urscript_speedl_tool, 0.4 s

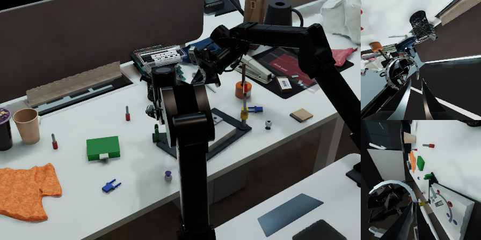R 42 774 1225, -75 36 -55, 27 93 23, 7. L -26 716 1151, 6 21 98, -91 -39 14, 23. Camera 918, 0 60 80, 100 0 0

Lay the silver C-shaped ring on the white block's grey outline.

speedl(in_tool([0.000, 0.001, 0.000, 0.00, 0.00, 0.00]), a=5) # right
rq_move(255) # right
speedl(in_tool([-0.002, 0.000, 0.027, 0.00, 0.01, 0.03]), a=5) # left
rq_move(192) # left
